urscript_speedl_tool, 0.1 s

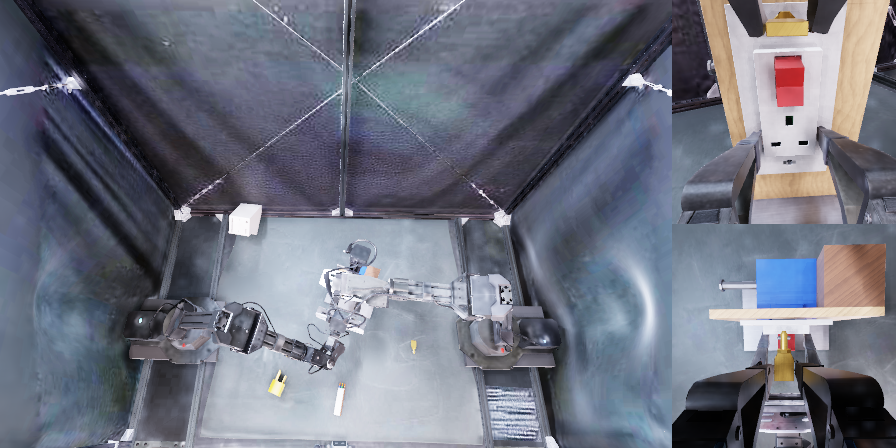R 42 1049 303, 8 97 23, 93 1 -37, 15. L 53 1138 325, 36 1 93, 93 -1 -36, 42. Camera 1251, 0 90 44, 100 -1 0

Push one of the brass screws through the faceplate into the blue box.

speedl(in_tool([-0.001, 0.001, 0.004, 0.00, 0.00, 0.00]), a=5) # right
rq_move(255) # right
speedl(in_tool([0.004, 0.003, 0.000, 0.00, 0.00, 0.00]), a=5) # left
rq_move(253) # left
